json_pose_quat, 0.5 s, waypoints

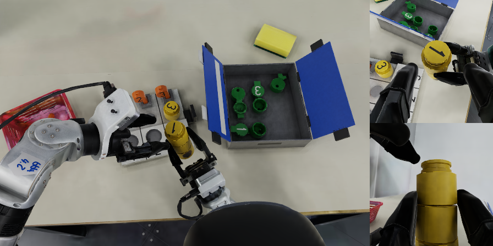R 280 57 159, 75 47 47, 47 -87 13, 41. L 273 97 212, 28 -82 -51, -92 -38 12, 44. Camera 76 54 682, 41 -2 -91, -4 -100 0
{"right": {"position": [0.280, 0.057, 0.159], "rotation": [0.180, -0.484, -0.179, -0.837], "gripper": 0.041}, "left": {"position": [0.273, 0.097, 0.212], "rotation": [0.316, 0.740, -0.456, 0.381], "gripper": 0.044}}

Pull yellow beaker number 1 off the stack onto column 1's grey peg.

{"right": {"rotation": [0.179, -0.485, -0.179, -0.837], "gripper": 0.000}, "left": {"position": [0.279, 0.088, 0.211], "rotation": [0.315, 0.749, -0.447, 0.374]}}
